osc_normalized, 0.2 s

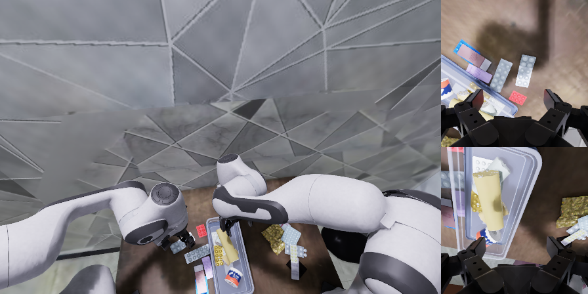R 272 -30 169, -39 -16 -91, 41 -91 -2, 85. L 243 196 208, 0 0 -100, 70 71 0, 85. Camera -42 72 1067, 63 -4 -77, -4 -100 1

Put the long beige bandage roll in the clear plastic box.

[0.001, -0.056, 0.026, 0.000, 0.000, 0.000, -1.00, 0.000, 0.000, 0.000, 0.000, 0.000, 0.000, -1.00]
